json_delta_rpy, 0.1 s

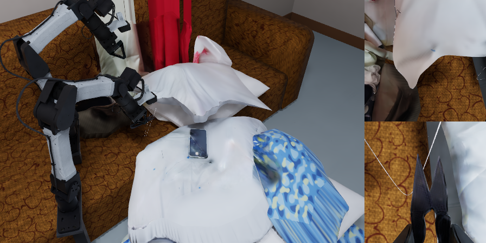R 303 90 261, 41 16 -90, 39 -92 1, 26. L 256 293 465, 48 13 -87, 27 -96 1, 98. Camera 219 -908 1144, 18 72 -67, 97 -24 0

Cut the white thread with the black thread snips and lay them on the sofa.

{"right": {"position": {"x": -0.2, "y": 0.2, "z": -0.3}, "grip": 0.28}}
